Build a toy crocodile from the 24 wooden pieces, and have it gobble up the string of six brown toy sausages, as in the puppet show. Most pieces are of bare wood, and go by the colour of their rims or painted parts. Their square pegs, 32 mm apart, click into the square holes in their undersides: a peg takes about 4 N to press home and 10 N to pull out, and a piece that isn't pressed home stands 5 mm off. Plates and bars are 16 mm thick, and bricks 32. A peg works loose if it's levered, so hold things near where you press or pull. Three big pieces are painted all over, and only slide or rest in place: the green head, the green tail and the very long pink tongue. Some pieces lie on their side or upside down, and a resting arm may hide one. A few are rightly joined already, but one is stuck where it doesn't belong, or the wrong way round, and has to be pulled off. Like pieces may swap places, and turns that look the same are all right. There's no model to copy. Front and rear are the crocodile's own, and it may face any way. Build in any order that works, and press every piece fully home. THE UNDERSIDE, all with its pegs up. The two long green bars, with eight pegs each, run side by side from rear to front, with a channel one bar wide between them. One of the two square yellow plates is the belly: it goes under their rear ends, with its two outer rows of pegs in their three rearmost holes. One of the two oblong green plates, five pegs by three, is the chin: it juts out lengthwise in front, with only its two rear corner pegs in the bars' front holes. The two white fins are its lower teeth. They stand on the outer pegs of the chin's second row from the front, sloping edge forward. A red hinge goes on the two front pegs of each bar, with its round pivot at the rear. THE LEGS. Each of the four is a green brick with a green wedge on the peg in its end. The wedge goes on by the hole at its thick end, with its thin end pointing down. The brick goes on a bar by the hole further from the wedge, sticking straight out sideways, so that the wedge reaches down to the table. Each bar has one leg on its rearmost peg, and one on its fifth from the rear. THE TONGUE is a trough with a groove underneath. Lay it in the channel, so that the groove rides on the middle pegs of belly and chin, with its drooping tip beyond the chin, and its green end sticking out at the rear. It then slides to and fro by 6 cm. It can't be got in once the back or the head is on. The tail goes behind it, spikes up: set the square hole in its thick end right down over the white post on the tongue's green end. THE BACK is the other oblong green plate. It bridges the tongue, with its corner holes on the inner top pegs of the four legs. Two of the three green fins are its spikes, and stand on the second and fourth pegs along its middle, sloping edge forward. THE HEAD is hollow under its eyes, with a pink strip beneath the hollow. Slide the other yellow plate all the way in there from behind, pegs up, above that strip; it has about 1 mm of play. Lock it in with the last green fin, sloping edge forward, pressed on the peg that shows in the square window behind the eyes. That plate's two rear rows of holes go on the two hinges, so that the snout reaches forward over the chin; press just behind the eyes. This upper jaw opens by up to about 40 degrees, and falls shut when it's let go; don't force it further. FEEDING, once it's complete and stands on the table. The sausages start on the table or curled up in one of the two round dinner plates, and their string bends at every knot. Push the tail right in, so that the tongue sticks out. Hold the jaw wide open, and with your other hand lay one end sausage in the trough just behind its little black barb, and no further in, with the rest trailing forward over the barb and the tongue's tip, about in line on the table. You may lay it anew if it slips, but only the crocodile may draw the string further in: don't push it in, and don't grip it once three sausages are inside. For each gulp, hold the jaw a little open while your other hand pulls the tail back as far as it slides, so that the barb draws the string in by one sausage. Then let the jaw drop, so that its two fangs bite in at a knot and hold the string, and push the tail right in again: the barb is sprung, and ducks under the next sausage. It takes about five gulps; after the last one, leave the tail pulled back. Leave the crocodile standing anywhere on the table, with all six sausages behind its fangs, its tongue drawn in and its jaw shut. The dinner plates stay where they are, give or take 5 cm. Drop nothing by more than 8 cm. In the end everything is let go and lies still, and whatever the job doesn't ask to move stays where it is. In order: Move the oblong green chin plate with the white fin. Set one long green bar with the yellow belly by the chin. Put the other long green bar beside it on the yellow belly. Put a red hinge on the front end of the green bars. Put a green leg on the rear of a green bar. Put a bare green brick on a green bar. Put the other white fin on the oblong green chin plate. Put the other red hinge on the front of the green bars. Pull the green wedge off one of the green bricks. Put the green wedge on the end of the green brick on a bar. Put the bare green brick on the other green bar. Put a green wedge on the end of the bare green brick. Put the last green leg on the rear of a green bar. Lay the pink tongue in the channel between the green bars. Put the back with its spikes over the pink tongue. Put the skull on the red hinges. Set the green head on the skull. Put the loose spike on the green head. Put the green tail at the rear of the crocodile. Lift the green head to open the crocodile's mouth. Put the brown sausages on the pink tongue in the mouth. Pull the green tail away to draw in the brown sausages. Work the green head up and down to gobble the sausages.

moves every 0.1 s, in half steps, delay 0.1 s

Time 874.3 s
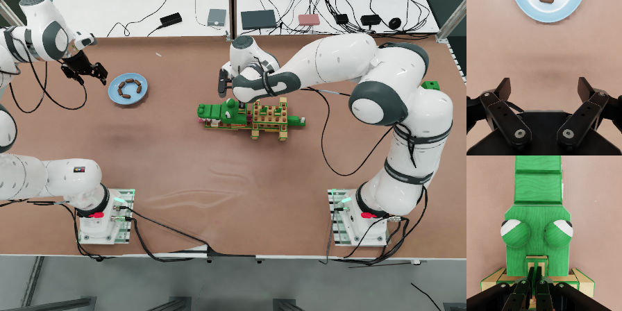C565 R506742422499600501507499600006e587621352 L356708427500600500600500498088e364603313

R504500501
R504502499
R504500499
hold
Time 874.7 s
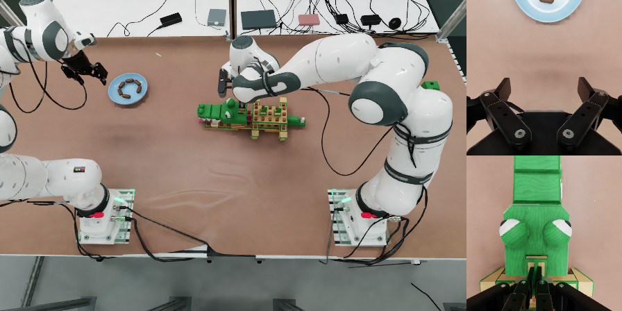C565 R506742423500600501507499600006e587621352 L356708427500600500600500498088e364603313

hold
hold
R502500498
R501502496
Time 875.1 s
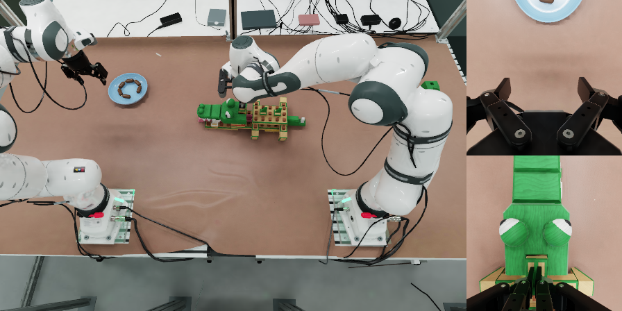C565 R506742423500600501507499600006e587621352 L356708427500600500600500498088e364603313

R500506498
R500508498
R500512498
R500514498
R500516498
